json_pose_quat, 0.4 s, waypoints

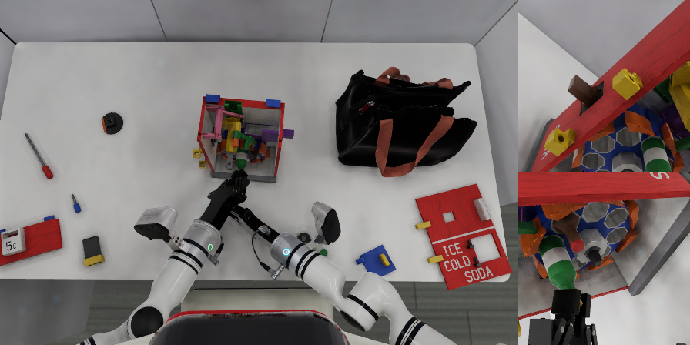R 274 45 56, 55 70 -45, -38 -27 -88, 23. L 336 31 114, 83 -42 -37, -6 -72 69, 10. Camera 147 -11 866, 25 0 -97, -1 -100 0
{"right": {"position": [0.274, 0.045, 0.056], "rotation": [0.504, -0.785, 0.332, -0.139], "gripper": 0.023}, "left": {"position": [0.336, 0.031, 0.114], "rotation": [0.342, 0.812, 0.154, 0.447], "gripper": 0.010}}

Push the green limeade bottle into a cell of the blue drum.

{"right": {"gripper": 0.024}, "left": {"position": [0.344, 0.030, 0.114], "rotation": [0.343, 0.811, 0.155, 0.447], "gripper": 0.008}}
